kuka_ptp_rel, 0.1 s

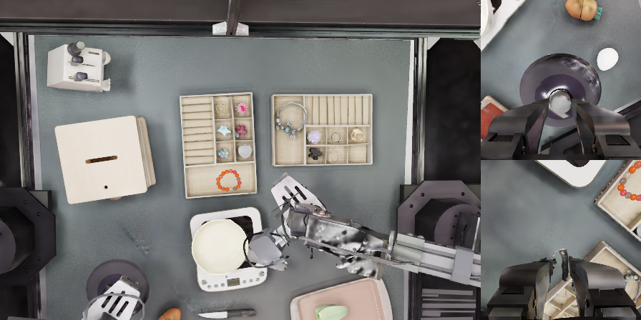R joints -10 7 22 -3 65 -48, 76 -136 89, 2 -6 -100, 77 64 -2, 17. L joints -21 -12 35 0 67 12, -95 219 143, 0 2 -100, -82 57 1, 25. Camera 211 39 868, -7 -7 -99, -1 -100 7

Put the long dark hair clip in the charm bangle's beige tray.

R: PTP_REL {A1 -0.53, A2 -0.68, A3 0.92, A4 -0.17, A5 -0.47, A6 0.72}
R: GRIP(2.5)
L: PTP_REL {A1 0.75, A2 1.01, A3 -0.90, A4 0.01, A5 -0.11, A6 0.54}
L: GRIP(0.0)
